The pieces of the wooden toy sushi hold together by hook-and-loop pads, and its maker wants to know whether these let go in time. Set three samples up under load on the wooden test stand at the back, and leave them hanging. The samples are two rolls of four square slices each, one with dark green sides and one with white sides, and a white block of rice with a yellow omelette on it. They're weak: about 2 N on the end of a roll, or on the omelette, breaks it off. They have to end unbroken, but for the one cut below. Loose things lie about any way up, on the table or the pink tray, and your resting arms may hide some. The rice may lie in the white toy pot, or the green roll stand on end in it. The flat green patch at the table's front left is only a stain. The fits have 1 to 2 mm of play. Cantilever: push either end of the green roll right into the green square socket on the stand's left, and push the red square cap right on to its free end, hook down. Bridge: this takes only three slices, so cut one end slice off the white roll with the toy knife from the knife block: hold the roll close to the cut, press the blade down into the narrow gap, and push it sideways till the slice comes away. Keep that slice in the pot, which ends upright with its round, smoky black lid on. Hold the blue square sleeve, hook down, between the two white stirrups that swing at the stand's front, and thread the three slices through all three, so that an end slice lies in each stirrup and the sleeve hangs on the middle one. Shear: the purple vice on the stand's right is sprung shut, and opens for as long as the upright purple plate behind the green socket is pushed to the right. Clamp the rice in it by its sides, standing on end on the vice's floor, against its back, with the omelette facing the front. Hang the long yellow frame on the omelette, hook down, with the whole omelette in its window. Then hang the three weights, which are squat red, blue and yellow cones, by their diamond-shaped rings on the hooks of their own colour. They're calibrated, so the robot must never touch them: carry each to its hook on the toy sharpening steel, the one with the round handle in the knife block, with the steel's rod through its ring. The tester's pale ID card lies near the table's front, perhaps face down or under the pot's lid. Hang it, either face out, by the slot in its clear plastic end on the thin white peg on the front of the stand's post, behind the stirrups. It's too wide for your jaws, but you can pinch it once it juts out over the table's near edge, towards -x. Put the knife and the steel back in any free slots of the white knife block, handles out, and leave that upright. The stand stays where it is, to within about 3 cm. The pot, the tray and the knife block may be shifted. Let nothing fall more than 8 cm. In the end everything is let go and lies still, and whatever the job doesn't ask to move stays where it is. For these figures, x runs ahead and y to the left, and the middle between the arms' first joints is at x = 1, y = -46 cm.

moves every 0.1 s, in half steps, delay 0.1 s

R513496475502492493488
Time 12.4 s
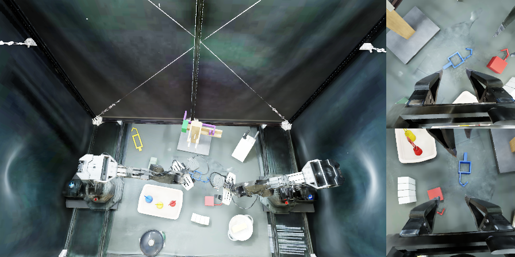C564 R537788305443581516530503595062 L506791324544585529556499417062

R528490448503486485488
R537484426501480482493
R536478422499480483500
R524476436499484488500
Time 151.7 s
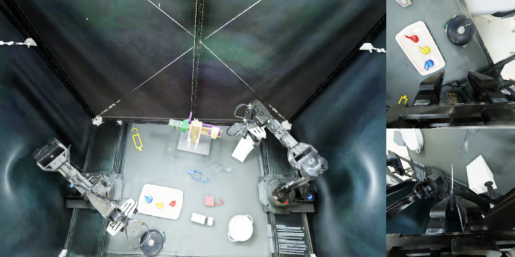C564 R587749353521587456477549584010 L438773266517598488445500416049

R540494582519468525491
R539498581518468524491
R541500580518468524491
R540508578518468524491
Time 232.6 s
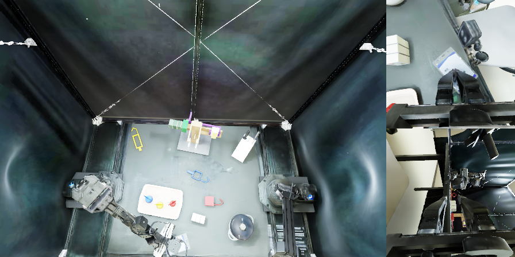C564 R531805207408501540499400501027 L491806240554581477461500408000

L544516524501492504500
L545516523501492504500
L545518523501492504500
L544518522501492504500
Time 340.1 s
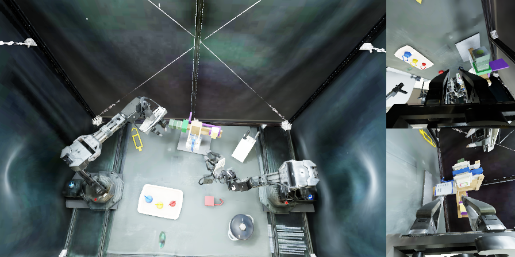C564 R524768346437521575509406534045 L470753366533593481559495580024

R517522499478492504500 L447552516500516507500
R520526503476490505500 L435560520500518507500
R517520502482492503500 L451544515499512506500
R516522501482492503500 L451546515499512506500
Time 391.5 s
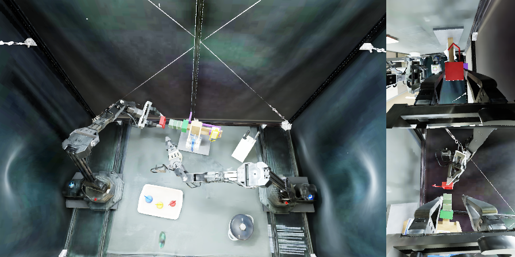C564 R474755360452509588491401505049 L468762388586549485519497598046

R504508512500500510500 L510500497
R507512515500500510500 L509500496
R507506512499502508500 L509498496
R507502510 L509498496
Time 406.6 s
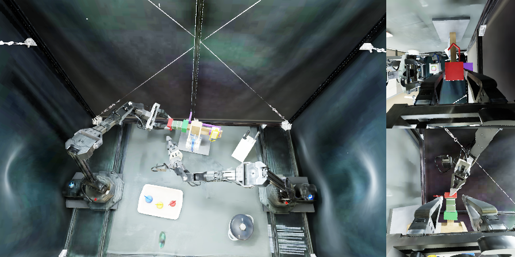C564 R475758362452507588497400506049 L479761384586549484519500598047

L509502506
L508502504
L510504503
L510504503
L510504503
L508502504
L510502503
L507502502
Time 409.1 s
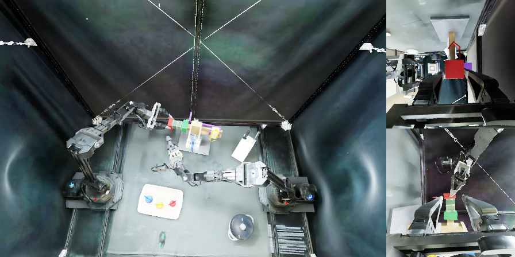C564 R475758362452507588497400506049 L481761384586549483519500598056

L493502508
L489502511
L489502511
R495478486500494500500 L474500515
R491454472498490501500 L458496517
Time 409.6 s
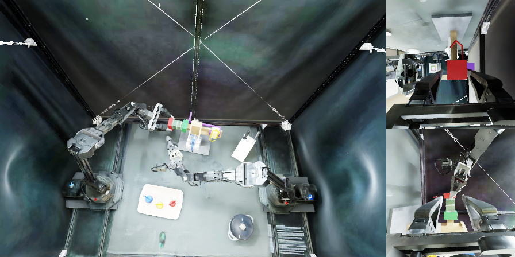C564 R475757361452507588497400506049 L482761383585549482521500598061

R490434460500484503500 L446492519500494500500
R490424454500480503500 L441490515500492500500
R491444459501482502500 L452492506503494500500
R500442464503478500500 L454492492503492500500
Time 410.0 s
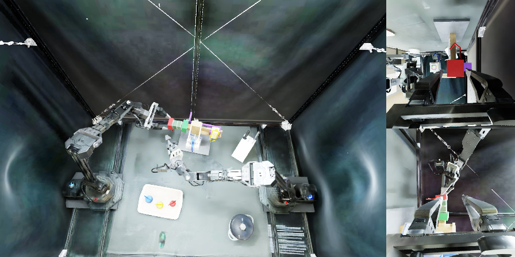C564 R474747358446506584498400506049 L476760385586548483519502598061

R508438468503474498500 L454494480503490500500
R510434470505474496500 L451492479503488500500
R523434477505472496500 L451494475503486500500
R537438489504470492500 L448496472500484500500
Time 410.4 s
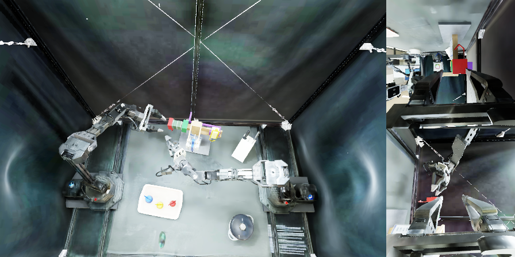C564 R476735352434505575497400504049 L470759381586549486515501599061

R542444498504472492500 L452496471500484500500
R550454507503474490500 L455500474500484500500
R557466509500474487500 L458500474503486500500
R556474510500476487500 L460504478501488502500
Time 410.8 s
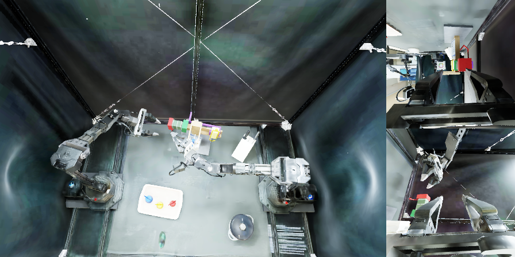C564 R484724352423506563493400501049 L464758375587548492508501600061

R561484517499478486500 L465504484500488500500
R565492519498478484500 L469504486500490500500
R561498521498480484500 L474506489500492500500
R562506525496482485500 L479506496500494500500
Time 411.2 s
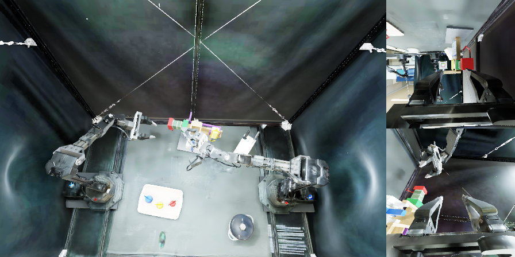C564 R496717355415512552486401499049 L460758372587548496504500600061

R564512524495482484500 L484506502
R558516523495484484500 L487506503
R561518524495484484500 L487506503
R564520521495484481500 L488506504
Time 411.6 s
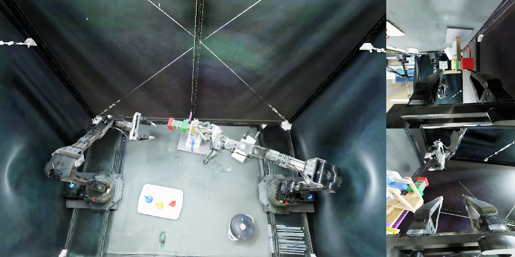C564 R509715359412518543479402498049 L459758371588548497503500600061

R559522521495486484500 L488506504
R561526524494488482500 L488506504
R563530523493486480500 L488506504
R559530521492488483500 L488506504
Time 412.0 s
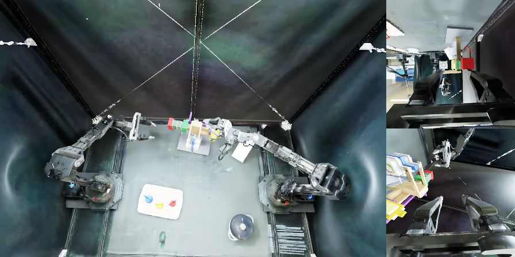C564 R521715363411526536470405495049 L459758371588548497503500600061

R561534521493488480500 L488506504
R563536520491488479500 L490506503
R563538520491488479500 L493504500
R564540521492490476500
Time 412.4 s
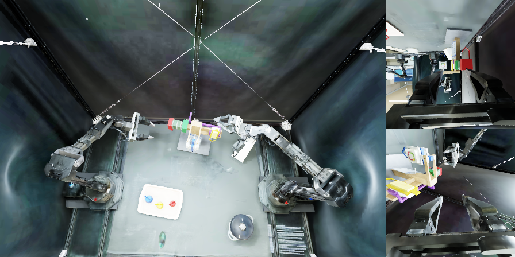C564 R534718366412536530460408494049 L458758371588548498502501600061

R566542520492490476500
R566540520493490475500
R566540520491490474500
R566542517489490473500
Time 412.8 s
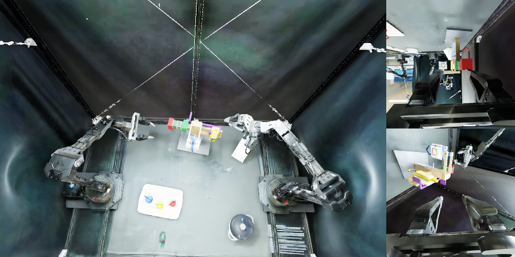C564 R548723368417550525447415494049 L458758371588548498502501600061

R565544519489490473500
R563550517488492471500
R562558518487492470500
R556554517488492471500
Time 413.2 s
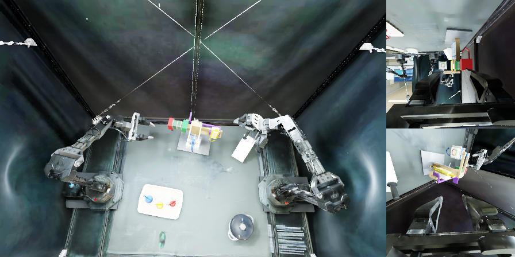C564 R561729369426564520434426494049 L458759371588548498502501600061

R553558517487490470500
R555562516484490469500
R548558516485492474500
R548562516485492474500
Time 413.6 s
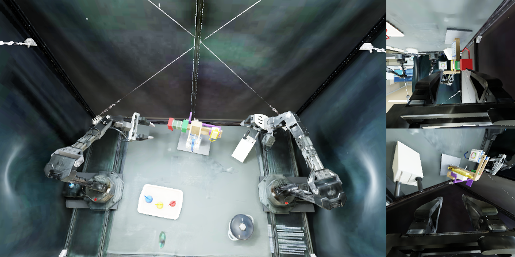C564 R572737371439578514421439494049 L458759371588548498502501600061

R547566515487490473500
R538558514487490477500
R530554512488492481500
R521550511488492484500
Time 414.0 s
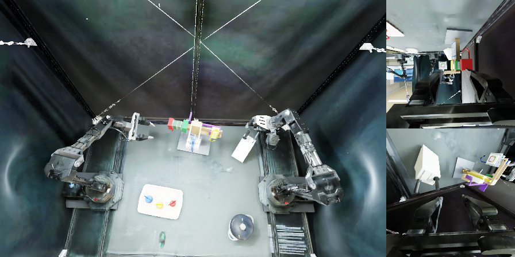C564 R580746372451587509413451493049 L458759371588548498502501600061

R516546511487494487500
R514542509487494490500
R508532507491496494500
R503528508492496496500
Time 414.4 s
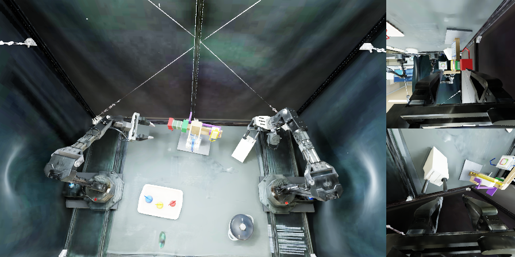C564 R584750373457590505410458492049 L458759371588548498502501600061

R503530508490496497500
R505534506489496496500
R506536505489496496500
R505536504489496496500
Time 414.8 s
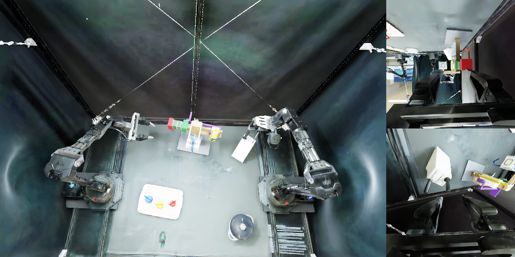C564 R585752373460591504409460491049 L458759371588548498502501600061

R502532503489496496500
R498530501490496497500
R497526500492496499500
R494524499490498500500
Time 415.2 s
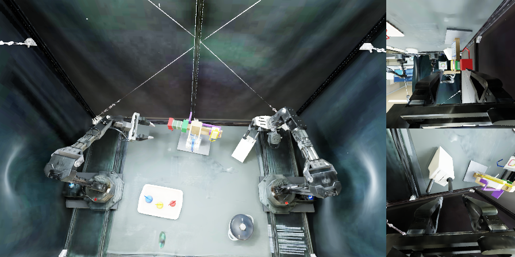C564 R586754374461592503408462490049 L458759371588548498502501600061

R494524499490498500500
R494524499490498500500
R494524499490498500500
R494524499490498500500
R494524499490498500500
R494524499490498500500
R494524499490498500500
R494524499490498500500
R496516498493498500500
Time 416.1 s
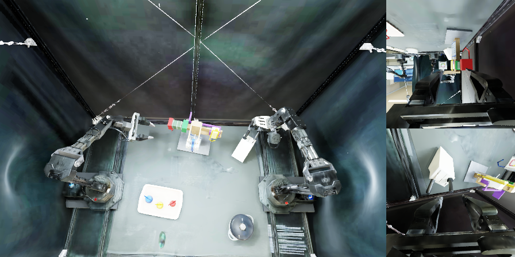C564 R586755374462592502408462491049 L458759371588548498502501600061

R496510498
R496504498
R498504497
R499504498
hold
R497502500
R497502500
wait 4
R493518500499498496494
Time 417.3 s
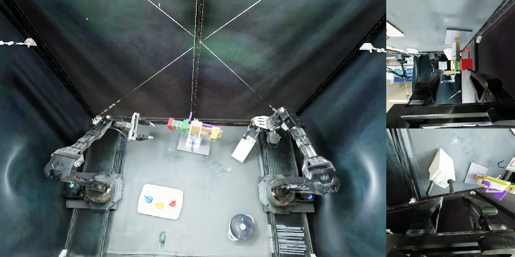C564 R586757374462592499408462491049 L458759371588548498502501600061

R486532501500498493494
R486528501501498494490
R487526500502500496493
R490526500
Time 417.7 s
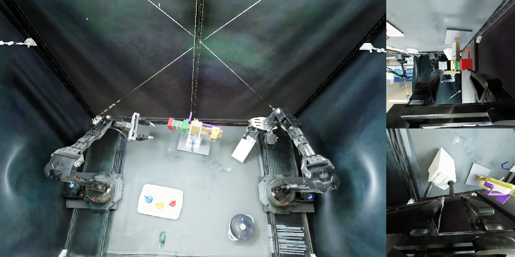C564 R584760374464593499407464490040 L458759371588548498502501600061

R490526500
R493520500
R496516501
R494516499
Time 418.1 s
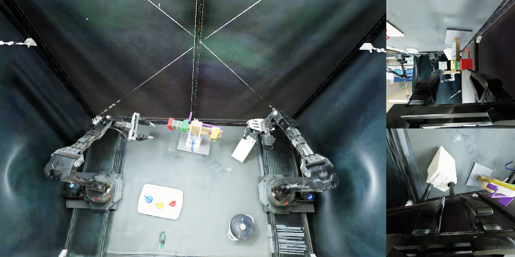C564 R583764374464593499407465490038 L458759371588548498502501600061

R493516498
R494512499
R494512499
R494514499
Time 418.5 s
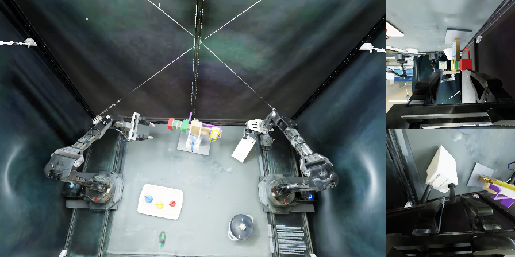C564 R582767374465594499407465490038 L458759371588548498502501600061

R495510496
R496506498
R497502500
hold
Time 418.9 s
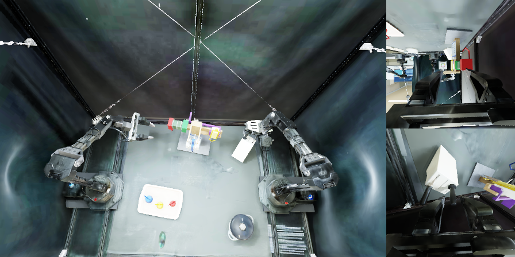C564 R582768374465594499407465490038 L458759371588548498502501600061

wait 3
R499500498499500498463
R499500498499500498463
R500500500499500498477
R500500500499500498486
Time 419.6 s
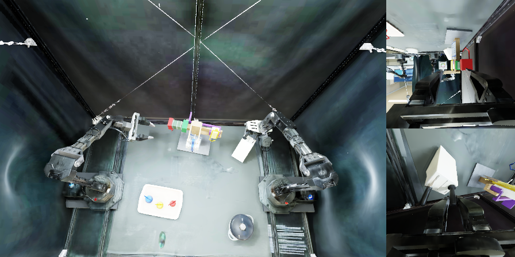C564 R581768374465594499407465490015 L458759371588548498502501600061

R500500500500500500486
R500500500500500500486
R504484509
R508470517
R513458523
R515452529
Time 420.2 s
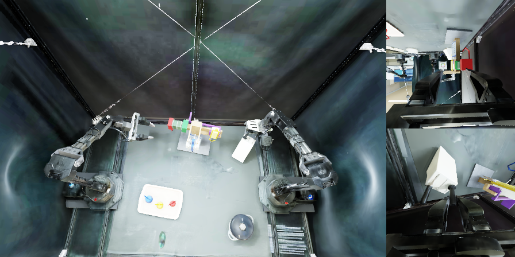C564 R581766374465594497407465490015 L458759371588548498502501600061

R519450531
R519450531
R520452533
R520450533
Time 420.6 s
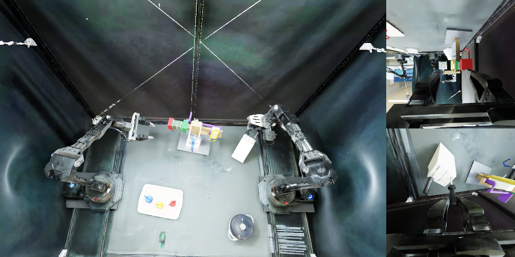C564 R583759378465594497407465490015 L458759371588548498502501600061

R519442531
R518436529
R490438503498506507490
R466444478491508512490
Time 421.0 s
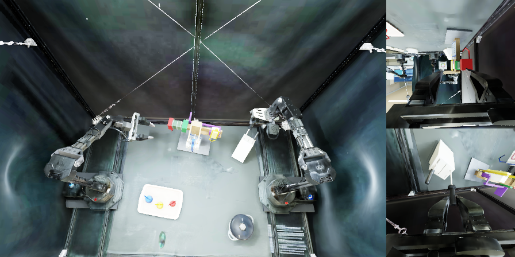C564 R585751382465593497407464491015 L458759371588548498502501600061

R464458472491506512490
R455464464494504512490
R448470455493506513490
R436474443491506514490
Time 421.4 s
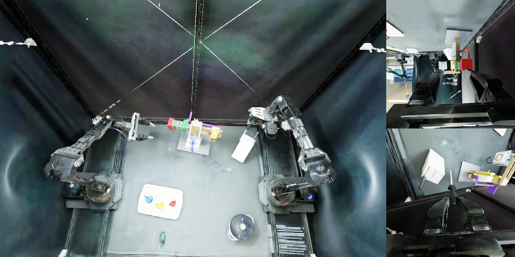C564 R579746377459591492409458498015 L458759371588548498502501600061

R457484460493502510490
R457492460494502509490
R452498454493506510490
R439500443490506513490
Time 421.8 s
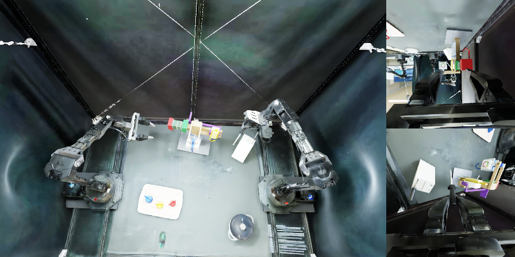C564 R570745370453587488412453503015 L458759371588548498502501600061

R456496456493502510490
R458502459493504510490
R453508455491506512490
R440510445490506513490
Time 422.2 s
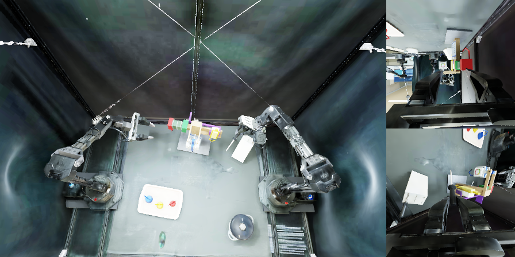C564 R562746362448584484415448508015 L458759371588548498502501600061

R456504458493502508490
R455506461493504508490
R452510456490506510490
R440514448490506513490
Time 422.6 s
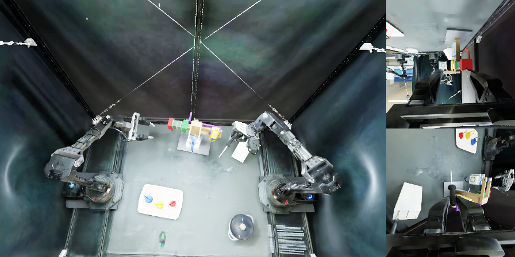C564 R553749355444580480417445513015 L458759371588548498502501600061

R457508460493504510490
R458510462492504509490
R452512456490506510490
R439516446489506511490
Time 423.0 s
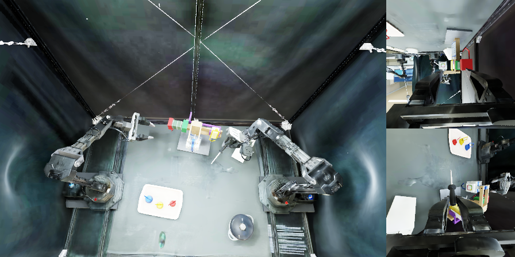C564 R545752347439576478421442518015 L458759371588548498502501600061

R454510460492504509490
R455514464489506509490
R451520462486508508490
R441524452484506509490
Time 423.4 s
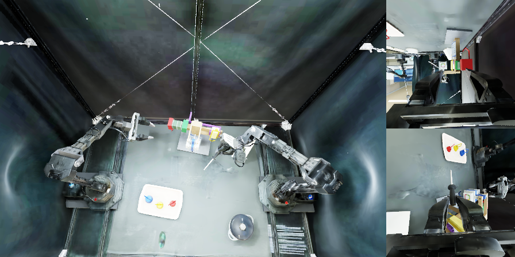C564 R536755340435572475424439523015 L458759371588548498502501600061

R456516463490504507490
R456516466490506507490
R448520462488508507490
R439526453486508508490
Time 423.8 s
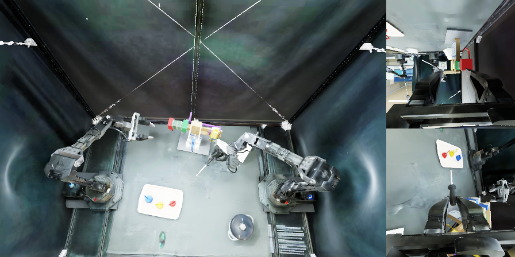C564 R528759333431567472427437529015 L458759371588548498502501600061

R456516463489504506490
R456518468489506506490
R447522467488508507490
R437528457486508508490
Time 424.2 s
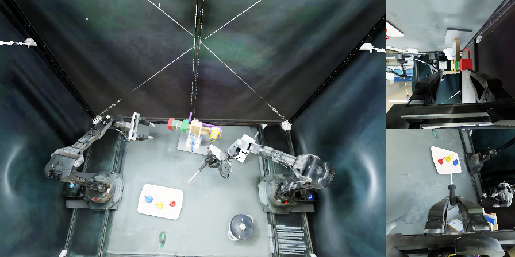C564 R519763326428563470431437535015 L458759371588548498502501600061

R456516466491506504490
R455520471491508504490
R447524473489510506490
R436530469485510507490
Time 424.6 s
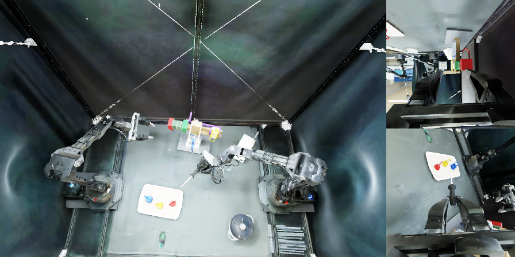C564 R510768320425559469434438542015 L458759371588548498502501600061

R452514476489506506490
R447512483490508507490
R436516489489510509490
R425524484485512507490
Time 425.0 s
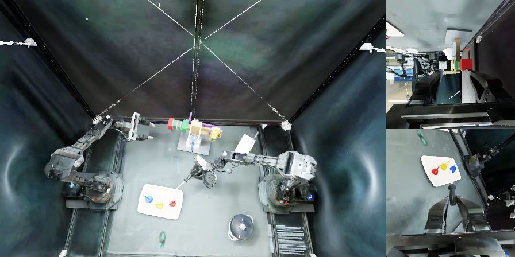C564 R502774316423556469436440549015 L458759371588548498502501600061

R447510487489508506490
R446510496486508508490
R437518503483510511490
R430524504479510511490
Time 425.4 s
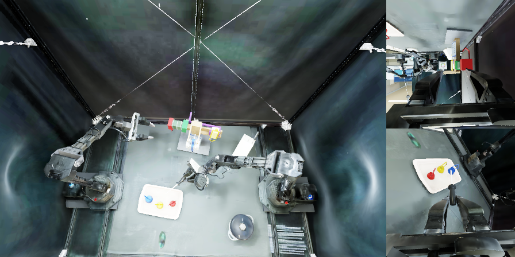C564 R493781313421552468440444557015 L458759371588548498502501600061

R428520505478508514490
R435516507478506514490
R444510510481506515490
R460496510489504511490
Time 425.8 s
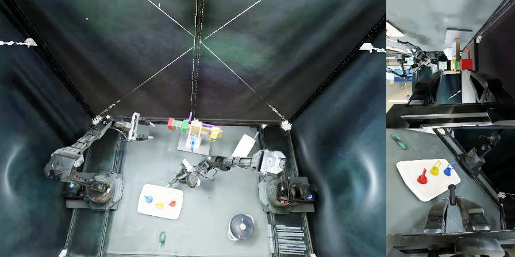C564 R483789314418545465445450566015 L458759371588548498502501600061

R472494506494502509490
R477496503499500508490
R483492501500500507490
R483490498500500507490
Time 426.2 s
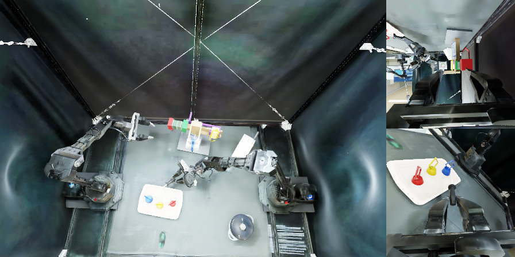C564 R479793314416542465447451569015 L458759371588548498502501600061

R482488496500500507490
R482490493499500506490
R485486497500500507490
R485484497500500507490
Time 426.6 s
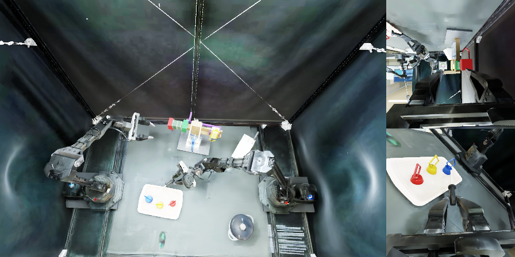C564 R478795314416542465447452569015 L458759371588548498502501600061

R483488498500500507490
R482488496500498507490
R486484498502498506490
R487478500502500506490
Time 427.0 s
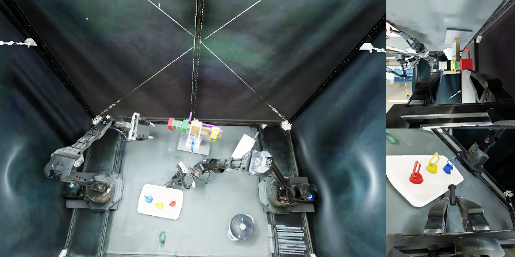C564 R477798313416542465447452570015 L458759371588548498502501600061

R488476501502500506490
R488474501500500507490
R488474501500500507490
R488476501500500507490
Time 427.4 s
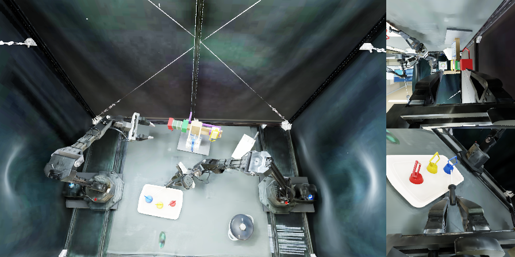C564 R477798313416542465447452570015 L458759371588548498502501600061

R488474501502498506490
R490474500502498506490
R490472500500500507490
R490474503499500506490
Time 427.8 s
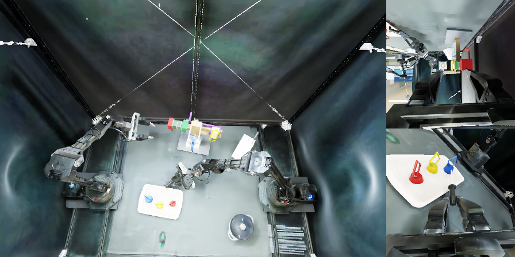C564 R477798313416542465447451569015 L458759371588548498502501600061

R491474502500500507490
R491474502500500507490
R491474502
R491476502
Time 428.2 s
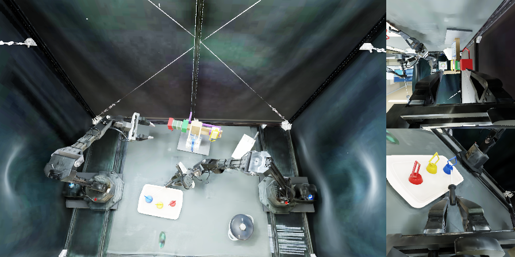C564 R477798313416541465447451569015 L458759371588548498502501600061

R491476502
R489474499
R485472497501498504490
R484470495499496506490
R481470495500496507490
R482470493500498507490
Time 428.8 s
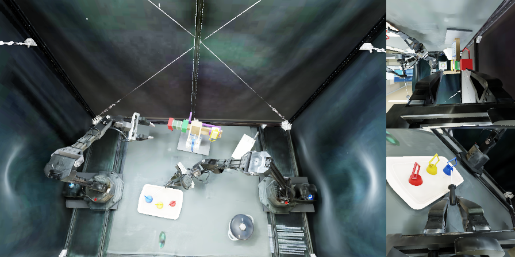C564 R476797312416541464446451569015 L458759371588548498502501600061

R482470493499498506490
R484470495499498506490
R487474500500498507490
R488476501500500507490
